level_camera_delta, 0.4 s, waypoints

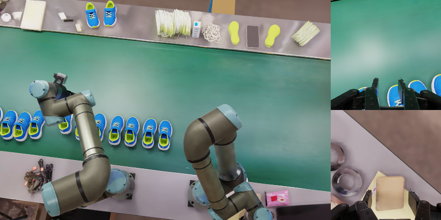R 407 1691 5, 0 100 1, -83 1 -55, 63. L -481 1485 592, 13 94 31, 93 0 -37, 35. Camera 1714, 0 95 32, 100 0 0

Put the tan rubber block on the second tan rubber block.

R500505500500501500460 L500500500500500500501
